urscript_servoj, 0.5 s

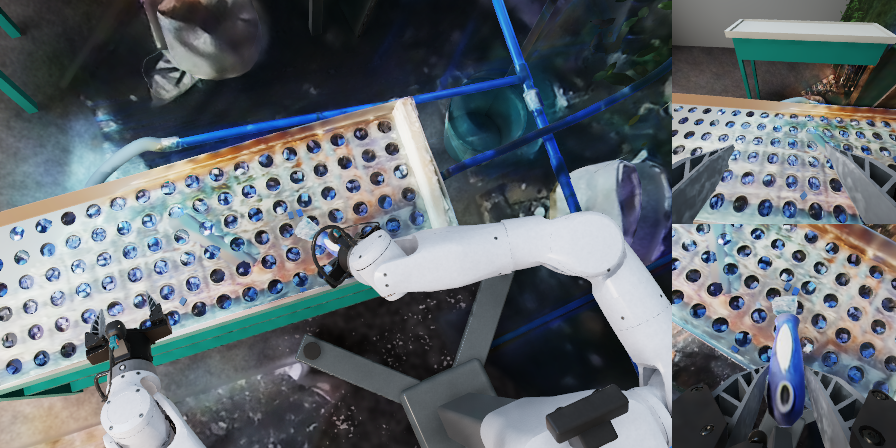R joints 6 -97 -9 -69 159 32 -68, 457 190 155, 34 13 -93, 39 -92 1, 30. L joints 74 5 -71 -73 -82 31 -23, 501 589 265, 82 -1 -57, -1 -100 0, 83. Camera 251 293 1465, 20 -8 -98, -39 -92 0
servoj([0.1013, -1.6984, -0.1512, -1.2032, 2.7699, 0.5582, -1.1886]) # right
rq_move(164) # right
servoj([1.2838, 0.0813, -1.2349, -1.2748, -1.4327, 0.5401, -0.4042]) # left
rq_move(0) # left

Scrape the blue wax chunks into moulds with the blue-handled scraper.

servoj([0.0684, -1.7639, -0.1417, -1.0921, 2.7371, 0.6009, -1.1769]) # right
rq_move(255) # right
